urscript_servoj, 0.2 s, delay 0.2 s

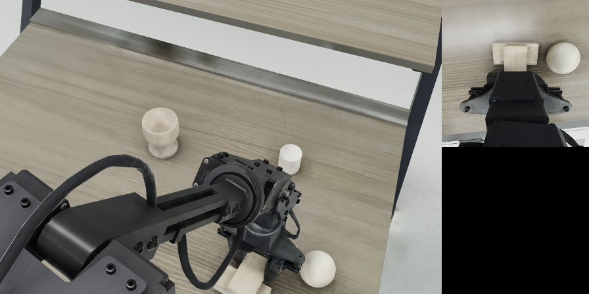R joints -14 3 39 -1 47 -6, 241 -60 30, 0 -1 -100, -13 -99 1, 33. Camera -20 -124 593, 56 23 -80, 38 -92 0
servoj([-0.2527, 0.0506, 0.6860, -0.0192, 0.8233, -0.1069])
rq_move(106)

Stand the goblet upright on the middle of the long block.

servoj([-0.2074, 0.0070, 0.6285, -0.0176, 0.9391, -0.1072])
rq_move(0)
